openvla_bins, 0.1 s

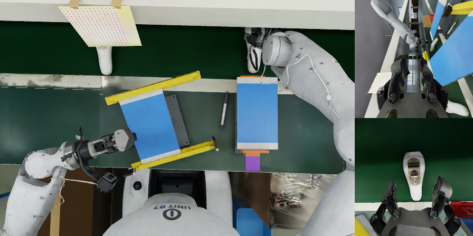R 289 -284 877, 2 -46 89, 100 7 1, 99. L -129 55 701, 96 -28 0, 1 3 100, 26. Camera 962, -1 -3 -100

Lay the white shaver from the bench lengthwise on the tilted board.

128 127 129 129 129 126 212 128 128 128 128 128 128 57
